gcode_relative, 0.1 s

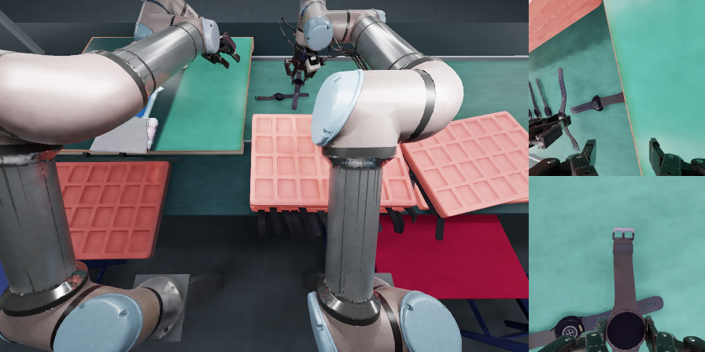R 832 -156 56, -1 -1 -100, -18 -98 1, 42. L 827 120 152, 11 -62 -78, 26 77 -58, 58. Camera 120 0 649, 40 0 -91, -1 -100 0

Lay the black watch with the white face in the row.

T1 G91 G1 X-1.2 Y-16.3 Z-0.5 A-0.2 B0.0 C1.4 S2.4
T2 G91 G1 X0.0 Y0.0 Z0.0 A0.0 B0.0 C0.0 S58.5
